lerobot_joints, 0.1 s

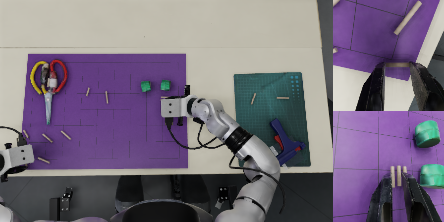R joints -55 -41 56 10 15 18 40, 328 -20 25, 27 63 -73, 94 0 34, 9. L joints -16 86 -37 46 -17 -32 -68, 156 398 19, 2 -17 -98, -96 -26 3, 26. Camera 149 1 864, 18 -2 -98, -1 -100 2
{"right_j1.pos": -54.9, "right_j2.pos": -40.6, "right_j3.pos": 56.3, "right_j4.pos": 9.5, "right_j5.pos": 14.6, "right_j6.pos": 17.7, "right_j7.pos": 39.6, "right_grip.pos": 11, "left_j1.pos": -16.0, "left_j2.pos": 86.4, "left_j3.pos": -36.7, "left_j4.pos": 45.8, "left_j5.pos": -16.8, "left_j6.pos": -31.6, "left_j7.pos": -67.8, "left_grip.pos": 31}

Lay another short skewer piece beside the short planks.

{"right_j1.pos": -54.3, "right_j2.pos": -43.4, "right_j3.pos": 53.9, "right_j4.pos": 7.3, "right_j5.pos": 17.5, "right_j6.pos": 19.2, "right_j7.pos": 40.0, "right_grip.pos": 60, "left_j1.pos": -14.1, "left_j2.pos": 89.9, "left_j3.pos": -35.1, "left_j4.pos": 39.9, "left_j5.pos": -22.4, "left_j6.pos": -27.1, "left_j7.pos": -68.5, "left_grip.pos": 15}
